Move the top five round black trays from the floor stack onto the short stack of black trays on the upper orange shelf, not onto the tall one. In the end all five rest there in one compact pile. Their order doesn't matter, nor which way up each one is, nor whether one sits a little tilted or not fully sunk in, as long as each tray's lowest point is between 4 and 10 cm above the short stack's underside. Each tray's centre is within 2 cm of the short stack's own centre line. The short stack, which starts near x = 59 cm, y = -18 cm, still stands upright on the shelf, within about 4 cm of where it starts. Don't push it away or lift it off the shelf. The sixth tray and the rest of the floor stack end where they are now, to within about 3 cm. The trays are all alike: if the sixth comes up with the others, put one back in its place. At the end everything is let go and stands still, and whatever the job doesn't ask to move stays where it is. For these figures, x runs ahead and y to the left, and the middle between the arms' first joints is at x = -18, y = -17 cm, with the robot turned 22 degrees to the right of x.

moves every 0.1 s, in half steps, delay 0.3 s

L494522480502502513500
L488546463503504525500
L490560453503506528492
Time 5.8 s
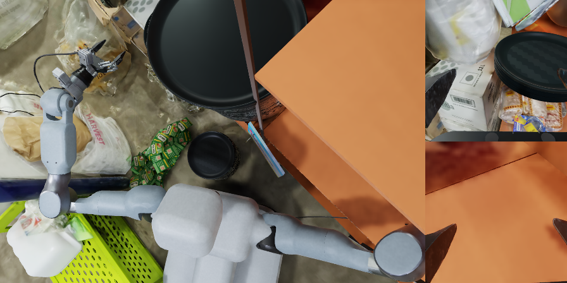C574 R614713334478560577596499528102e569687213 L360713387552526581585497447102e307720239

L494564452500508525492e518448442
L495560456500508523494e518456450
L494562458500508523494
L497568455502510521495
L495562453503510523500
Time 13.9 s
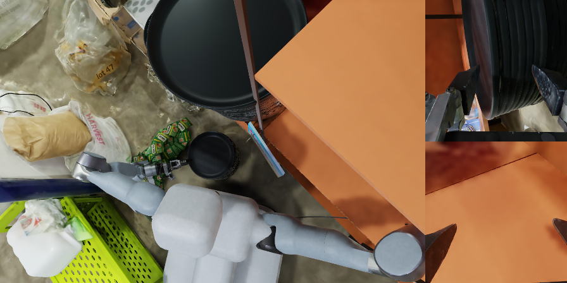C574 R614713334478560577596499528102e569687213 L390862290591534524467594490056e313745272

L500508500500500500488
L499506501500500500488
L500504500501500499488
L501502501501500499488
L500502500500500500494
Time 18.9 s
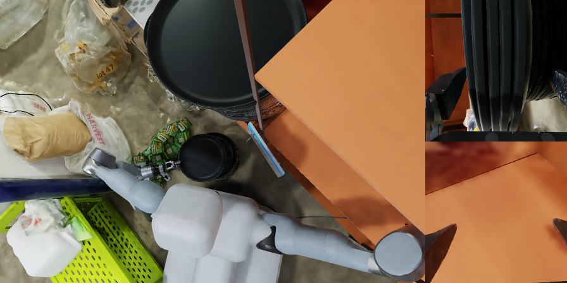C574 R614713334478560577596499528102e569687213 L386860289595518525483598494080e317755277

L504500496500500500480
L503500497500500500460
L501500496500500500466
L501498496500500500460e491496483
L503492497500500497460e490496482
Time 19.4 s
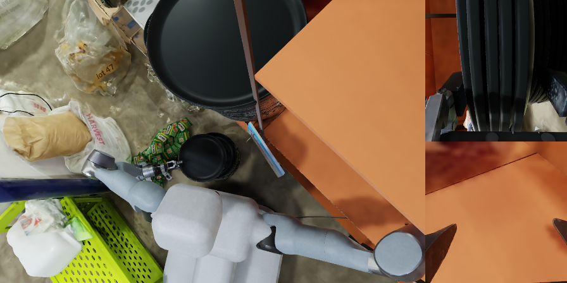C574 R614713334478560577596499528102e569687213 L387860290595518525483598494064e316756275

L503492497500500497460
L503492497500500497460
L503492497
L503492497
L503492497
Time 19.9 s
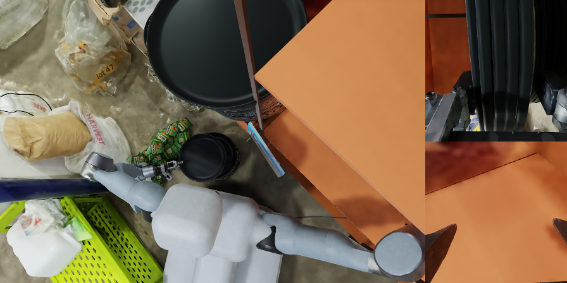C574 R614713334478560577596499528102e569687213 L387861289595519525482598494049e315755273

L503492497
L504492499
L503494500
L501494501
L501494501
L501496501
L501496501
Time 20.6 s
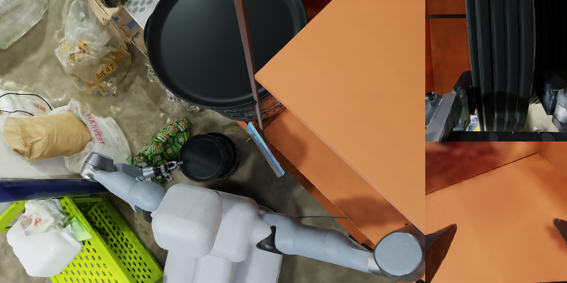C574 R614713334478560577596499528102e569687213 L387861289595519525482598494049e315755273

L501496501
L501496501
L501496501
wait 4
L501488501
L501476501
L500462503
L499454504499498501490
L496442504500496500490
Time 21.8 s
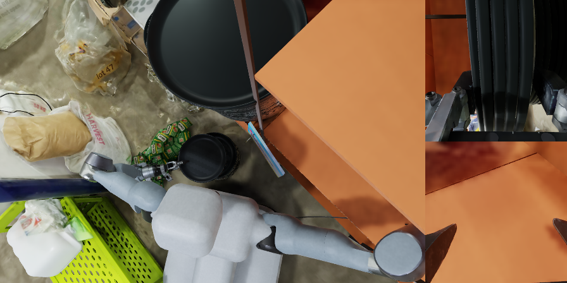C574 R614713334478560577596499528102e569687213 L387859289595518525483598494049e314753272

L493432504501494499490
L493432504501492496490
L493434507501492496490
L497460506
L501486507
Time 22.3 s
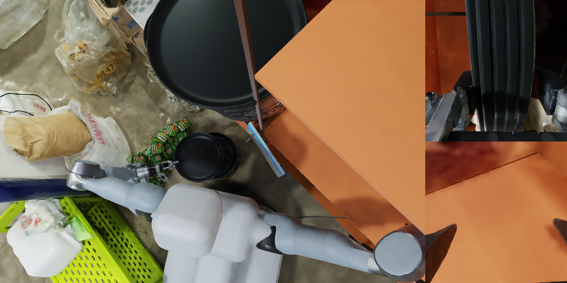C574 R614713334478560577596499528102e569687213 L385846289594519527483598493049e309742263

L504498504
hold
hold
hold
hold
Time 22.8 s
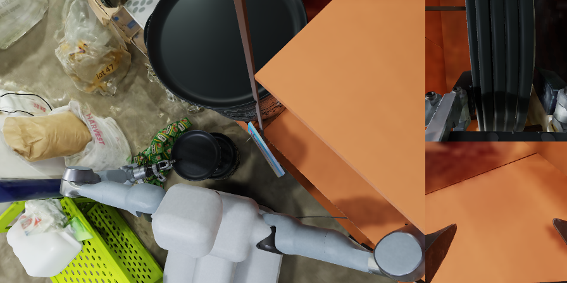C574 R614713334478560577596499528102e569687213 L385840289594517530484599493049e308736257

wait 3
L483480511500490500490
L469460523501482499490
L454440536501474499490
L452428540501472499490
L448418547503468497490
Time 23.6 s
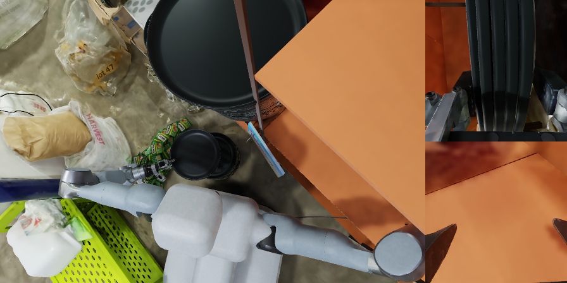C574 R614713334478560577596499528102e569687213 L383837291593517534485598492049e307733253

L450412549503466497490
L451408550503466497490
L452404549503468497490
L459402547503470497490
L461402546501472499490
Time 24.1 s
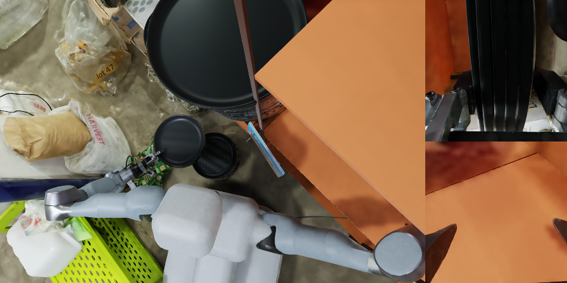C574 R614713334478560577596499528102e569687213 L369818302580516558488599489049e308718234

L465400544501474499490
L467398543503476500490
L472396540503478500490
L474394538503480500490
L479390536503482500490
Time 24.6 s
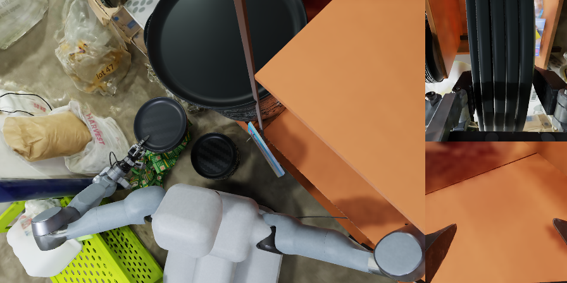C574 R614713334478560577596499528102e569687213 L357794314562514577493599487049e316702215

L482390533501484501490
L488390527500488500490
L490390524500490500490
L492388523500490503490
L492388520501490504490
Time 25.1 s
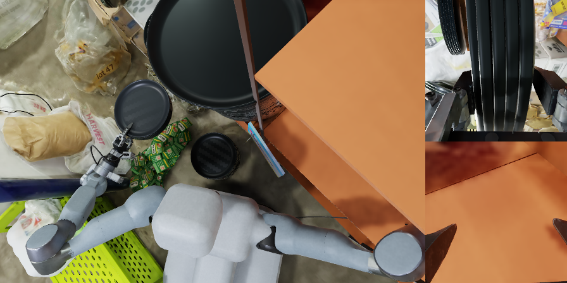C574 R614713334478560577596499528102e569687213 L351768323548513587496599487049e331686203

L497388520500492503490
L497388520500494503490
L506390525
L510392530500496503490
L523402545e567470506
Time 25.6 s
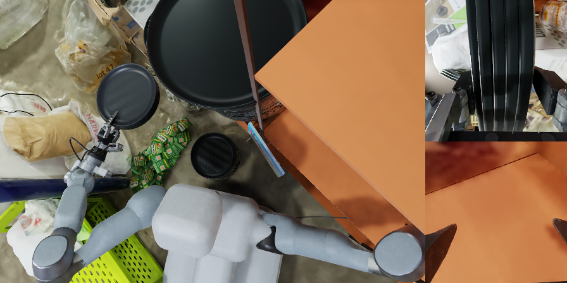C574 R614713334478560577596499528102e569687213 L350739328541513590498599487049e352670199

L533412558e548480505
L543434559
L537452559
L533470558e489498514
L517478537e464518485
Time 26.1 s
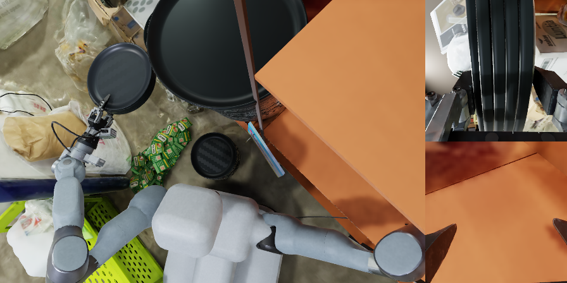C574 R614713334478560577596499528102e569687213 L356718336539514591498599486049e369661201

L523474537504502501490
L527474552
L537480562501502501490e458504526
L522486541e442522499
L520480539
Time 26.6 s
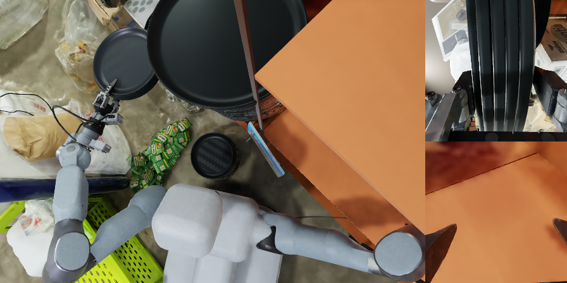C574 R614713334478560577596499528102e569687213 L366712349539515591497599486049e367659205

L526478553506500500490
L537490562e457504544
L523492542e455514523
L522490541
L527490555
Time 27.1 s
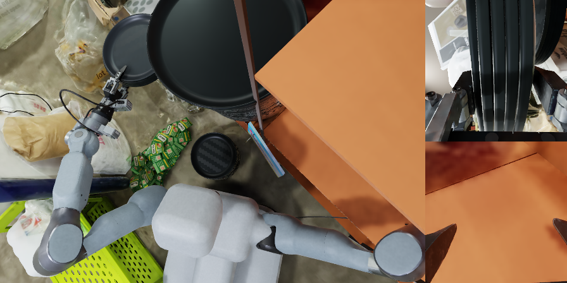C574 R614713334478560577596499528102e569687213 L376712361541516590495599485049e360659212

L537498562501500501490
L523496542
L520496542e489498543
L525500555501498499490e489498557
L537504562
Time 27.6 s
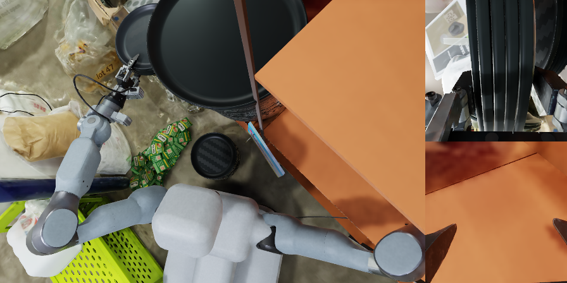C574 R614713334478560577596499528102e569687213 L384715370542516589495599484049e355659222

L539506560501500501490
L532506556
L525500546501500501490
L517498539
L513496535
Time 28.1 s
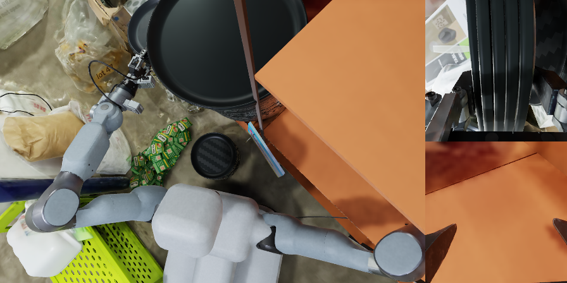C574 R614713334478560577596499528102e569687213 L394720382542519589494598482049e354658237

L512496531
L506488523
L500492514500500500490
L496496510
L497500509
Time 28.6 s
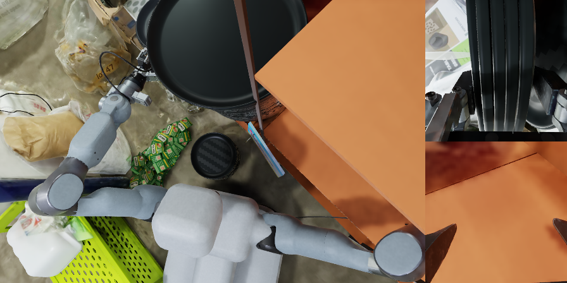C574 R614713334478560577596499528102e569687213 L399723389542520589493598481049e356657247

L497502509501498501490
L496502507
L496498507e490506504
L496496507e489506503
L496496507
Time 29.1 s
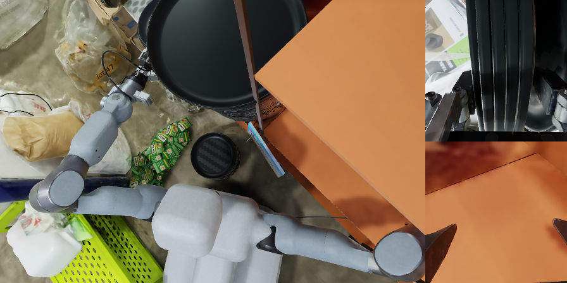C574 R614713334478560577596499528102e569687213 L400726390542521588493598480049e356657249

L496494507
L496494507
L496494507
L496494507
L494492506
L496492504
L496494504
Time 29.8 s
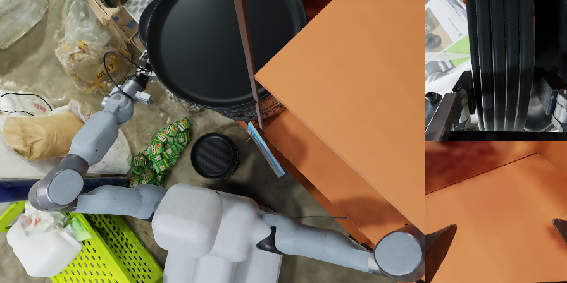C574 R614713334478560577596499528102e569687213 L400727390542521588493598480049e355658249

L496494504
L496494504
L496494504
L496494504
L497494503
L499494501
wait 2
L500498500496500501514
L500496503494500503510
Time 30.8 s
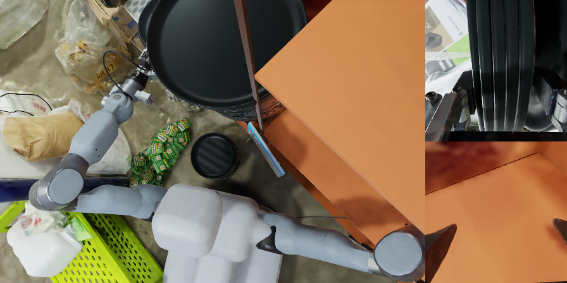C574 R614713334478560577596499528102e569687213 L399726390541521589493598481049e355658250

L503498506483500509517
L503514506470500513509
L506512508468502516506
L502518510468502516500
L500526506469500517500
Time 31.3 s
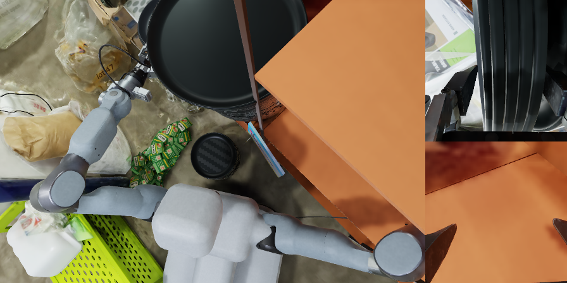C574 R614713334478560577596499528102e569687213 L399726391541527587491596475060e357657249

L496530501470500516500
L496520490483500509500e500500506
L487510482493500504500e483504489
L487506473
L487506470
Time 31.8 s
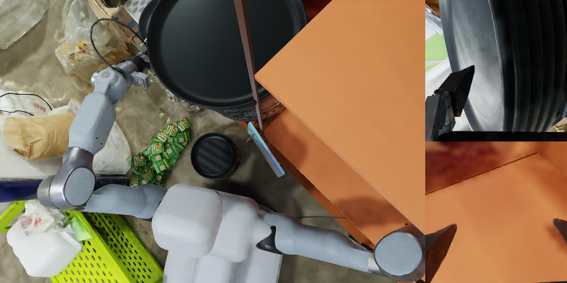C574 R614713334478560577596499528102e569687213 L400729392536554576479584450067e367653251

L483504469
L483504469
L484504470
L484506470e481506473
L481500465501500499500e474508461
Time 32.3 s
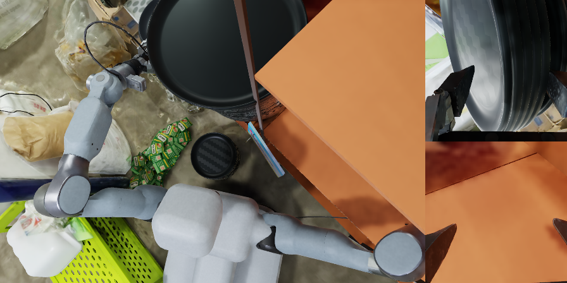C574 R614713334478560577596499528102e569687213 L398726387536556575478583449067e363654245

L481490462508500494500
L480488458508500494500
L478492456504498496500
L480494455508498494507
L480490455513500493507
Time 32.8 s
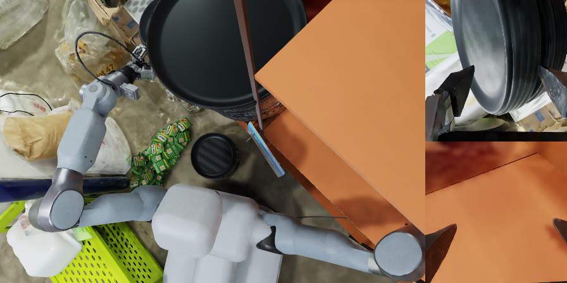C574 R614713334478560577596499528102e569687213 L395722382537552577479586453067e359655237

L486508466506500494506
L491522483
L497528492493500501500
L497526494493500501500
L497526494493500501500
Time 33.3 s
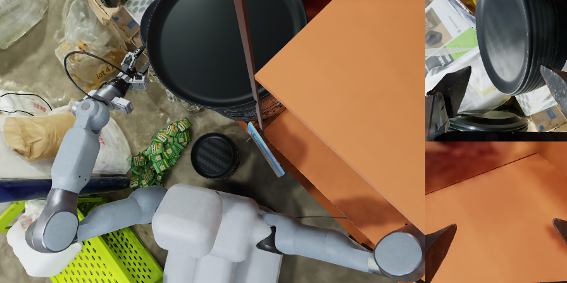C574 R614713334478560577596499528102e569687213 L391713374539539583485592464074e355659223

L499526493493500501500
L499526493494500503500
L499526493
L499526493493500501500
L499526493493500501500
L497526494
L497524494
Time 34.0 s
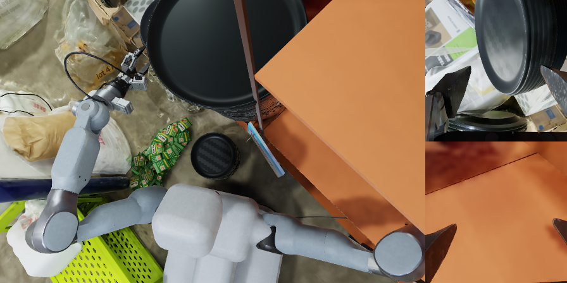C574 R614713334478560577596499528102e569687213 L391714373539539583485592464074e355659223

L499524493
L499526493
L499526493
L499526493
L499526493
L499526493
L499520496
L499514499
L499508499
L499506499
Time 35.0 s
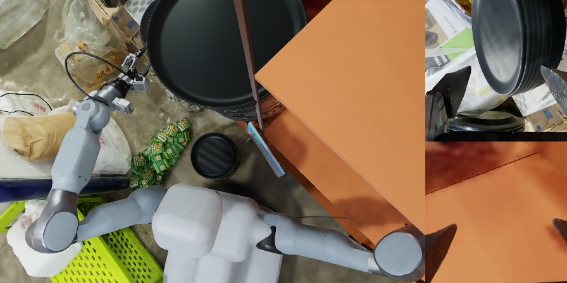C574 R614713334478560577596499528102e569687213 L391715373539541583484591463074e355659223

L499506499
L499506499
L499506499
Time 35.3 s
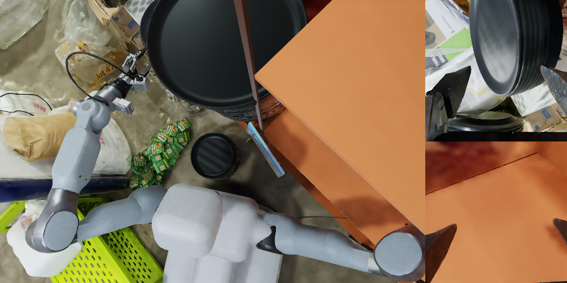C574 R614713334478560577596499528102e569687213 L391716373539541582484591462074e355659223

done
